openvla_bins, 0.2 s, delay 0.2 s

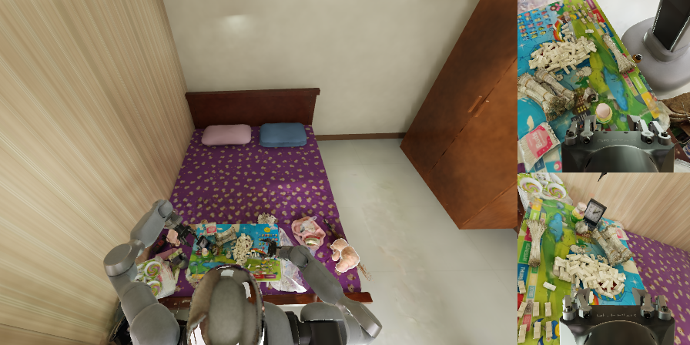R 7 439 1279, -68 8 73, 17 -95 26, 66. L -377 417 1270, 45 75 49, -42 66 -62, 49. Camera 1607, -3 -70 -72

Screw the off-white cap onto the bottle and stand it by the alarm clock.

128 128 128 128 128 128 164 128 129 128 128 128 128 126
